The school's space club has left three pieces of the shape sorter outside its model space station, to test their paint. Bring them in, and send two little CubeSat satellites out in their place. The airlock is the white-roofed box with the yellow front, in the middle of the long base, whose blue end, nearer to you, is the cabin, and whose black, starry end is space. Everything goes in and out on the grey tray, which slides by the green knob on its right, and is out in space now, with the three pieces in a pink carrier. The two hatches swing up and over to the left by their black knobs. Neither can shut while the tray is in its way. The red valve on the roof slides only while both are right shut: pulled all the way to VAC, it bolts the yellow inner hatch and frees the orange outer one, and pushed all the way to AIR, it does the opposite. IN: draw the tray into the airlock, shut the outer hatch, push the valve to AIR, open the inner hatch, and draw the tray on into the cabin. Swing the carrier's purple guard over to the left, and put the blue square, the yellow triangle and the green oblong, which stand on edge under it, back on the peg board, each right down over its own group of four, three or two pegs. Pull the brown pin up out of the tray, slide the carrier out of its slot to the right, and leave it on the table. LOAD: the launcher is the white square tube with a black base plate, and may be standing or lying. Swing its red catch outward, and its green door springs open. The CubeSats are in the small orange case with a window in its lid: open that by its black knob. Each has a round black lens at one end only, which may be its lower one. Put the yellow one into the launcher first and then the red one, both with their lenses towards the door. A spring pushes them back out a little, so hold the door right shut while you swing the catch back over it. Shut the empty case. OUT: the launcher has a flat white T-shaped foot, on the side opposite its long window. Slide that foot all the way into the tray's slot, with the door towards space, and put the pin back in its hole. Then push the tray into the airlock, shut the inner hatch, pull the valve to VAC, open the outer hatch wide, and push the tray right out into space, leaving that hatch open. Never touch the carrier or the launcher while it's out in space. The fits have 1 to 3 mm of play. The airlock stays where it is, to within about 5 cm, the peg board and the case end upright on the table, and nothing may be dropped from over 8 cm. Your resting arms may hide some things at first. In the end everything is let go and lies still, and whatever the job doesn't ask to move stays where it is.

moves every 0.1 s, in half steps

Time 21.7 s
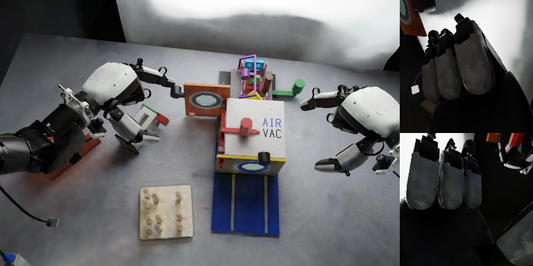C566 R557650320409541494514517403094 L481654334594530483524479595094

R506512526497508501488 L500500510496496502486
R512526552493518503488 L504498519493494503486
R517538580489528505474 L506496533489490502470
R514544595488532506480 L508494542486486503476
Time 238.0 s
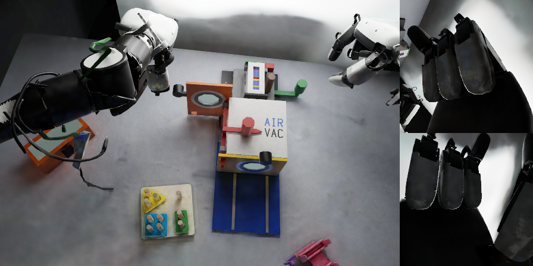C566 R573652360414550508490500400039 L483643349549587496508500600034

hold
hold
hold
hold
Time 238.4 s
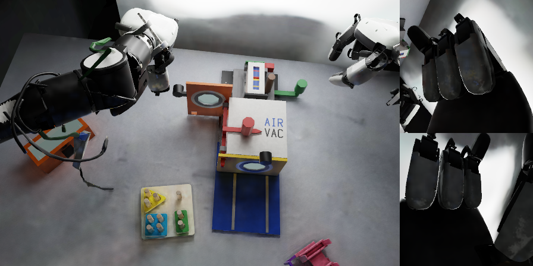C566 R574652360414550508490500400039 L483643349549587496508500600034

done
